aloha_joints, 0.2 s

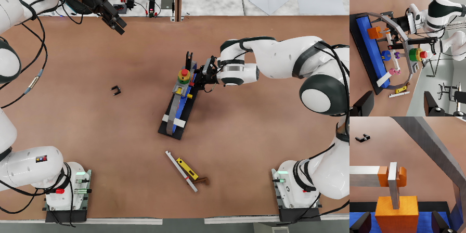R joints 34 32 5 -116 124 152 -149, 503 -57 75, 28 75 -60, 94 -35 1, 81. L joints 13 35 -28 -77 -40 81 31, 556 243 375, -52 -71 -48, -35 -33 87, 70. Camera -88 36 1046, 36 0 -93, -1 -100 0
[0.228, 0.607, -0.488, -1.341, -0.690, 1.409, 0.538, 0.80, 0.591, 0.561, 0.084, -2.024, 2.164, 2.659, -2.605, 0.93]

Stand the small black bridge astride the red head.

[0.212, 0.609, -0.475, -1.348, -0.657, 1.413, 0.547, 0.80, 0.583, 0.526, 0.085, -2.069, 2.167, 2.650, -2.613, 0.95]
